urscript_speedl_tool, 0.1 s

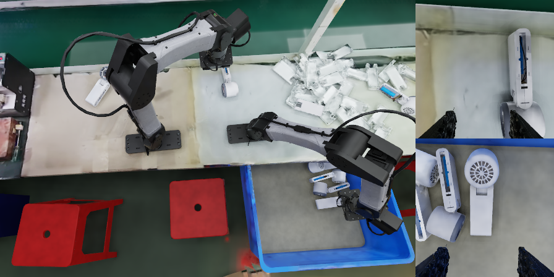R 532 952 12, 27 96 5, 16 0 -99, 55. L 23 733 478, -3 96 27, 99 0 12, 43. Camera 859, 0 96 28, 100 0 0

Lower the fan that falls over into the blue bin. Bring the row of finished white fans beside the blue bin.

speedl(in_tool([0.006, -0.016, -0.100, -0.02, 0.00, -0.06]), a=5) # right
rq_move(103) # right
speedl(in_tool([0.003, -0.058, -0.001, -0.03, 0.02, 0.09]), a=5) # left
rq_move(135) # left
